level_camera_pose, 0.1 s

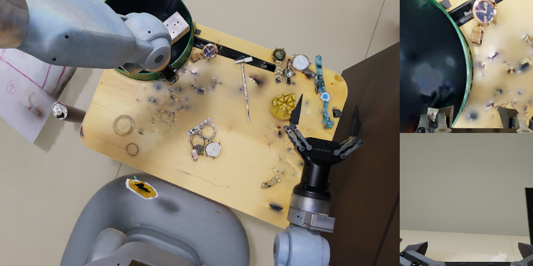R 251 706 96, 19 -3 98, 98 -1 -19, 103. L -85 950 201, 4 100 3, 65 0 -76, 54. Camera 1056, 1 100 4, 100 -1 0
R563676274519497598598499481103 L479738300504600503565500424054

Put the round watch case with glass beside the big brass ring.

L485739292504600501571498430056
